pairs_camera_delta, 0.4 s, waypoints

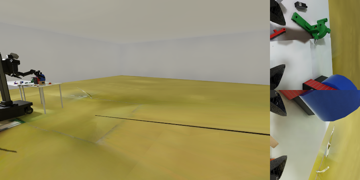R -2406 -287 3332, 5 46 89, 99 -13 1, 92. L -3015 -301 3364, 40 40 83, 87 12 -48, 92. Camera 562, 0 -98 -21

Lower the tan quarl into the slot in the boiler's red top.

R: position x=-14 y=-3 z=-20 rotation rx=-8.5 ry=-16.5 rz=-21.3 grip=-40
